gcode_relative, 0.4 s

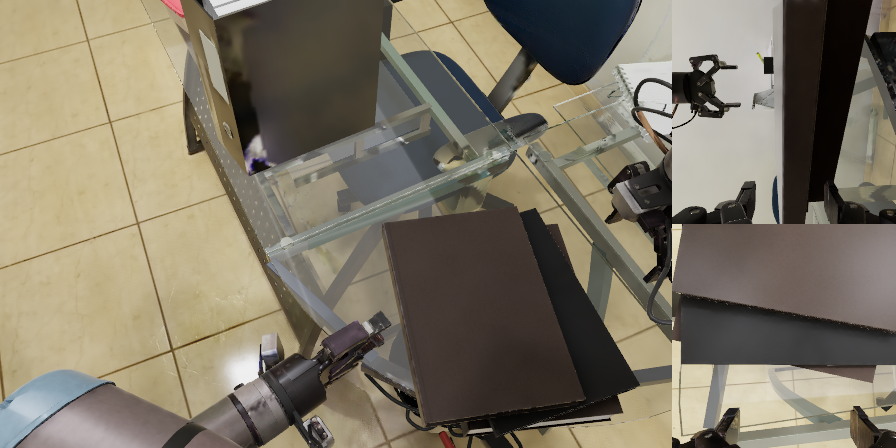R 408 -510 173, 0 0 -100, 100 -8 0, 87. L 463 -168 87, 24 -97 -8, 3 9 -100, 58. Camera 204 -3 871, 48 -19 -86, -38 -92 -1

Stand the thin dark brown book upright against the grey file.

T1 G91 G1 X0.0 Y0.0 Z0.0 A0.0 B0.0 C0.0 S87.4
T2 G91 G1 X0.2 Y-22.5 Z-1.6
